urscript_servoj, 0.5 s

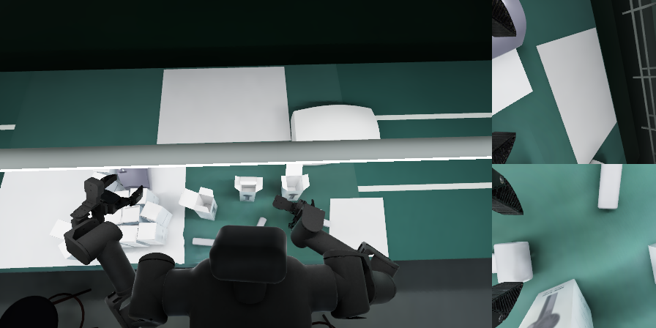R joints -1 -41 47 -126 41 80 58, 276 -220 82, 14 2 -99, 90 -42 12, 80. L joints 12 16 44 -132 -15 53 -79, 377 433 336, 75 -33 -57, -41 -91 -1, 105. Camera 31 6 1362, 36 -1 -93, -3 -100 0
servoj([-0.0211, -0.7149, 0.8235, -2.1966, 0.7221, 1.3927, 1.0179]) # right
rq_move(60) # right
servoj([0.2126, 0.2789, 0.7599, -2.3009, -0.2686, 0.9177, -1.3710]) # left
rq_move(0) # left

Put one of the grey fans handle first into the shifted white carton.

servoj([-0.0356, -0.6859, 0.8169, -2.1664, 0.7987, 1.4048, 1.0764]) # right
rq_move(62) # right
